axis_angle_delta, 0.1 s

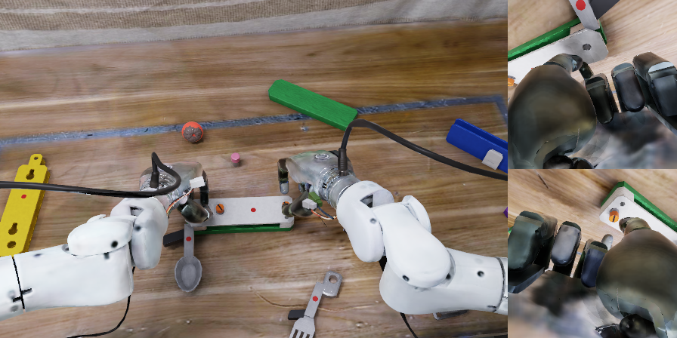R 519 -87 73, 14 28 -95, -98 17 -10, 19, tips -8 -145 243, -8 -170 242, 5 -144 145, 30 -140 147, 46 -147 132. L 539 45 50, 2 -25 -97, 99 15 -2, 0, tips -39 160 225, -40 168 225, -22 150 141, 1 149 140, 15 160 128. Camera 29 42 881, 57 -9 -82, -15 -99 0

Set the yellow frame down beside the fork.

right position: 0.3 0.1 0.4; rotation: 0.13 -0.98 0.15 0.8; gripper: 2.1; thumb: 0.0 -0.1 0.0; index: 0.0 0.0 0.0; little: 0.0 0.0 0.0
left position: 0.8 -0.4 1.6; rotation: -0.34 -0.94 -0.03 1.6; thumb: 0.0 -0.1 0.1; index: 0.0 0.0 0.0
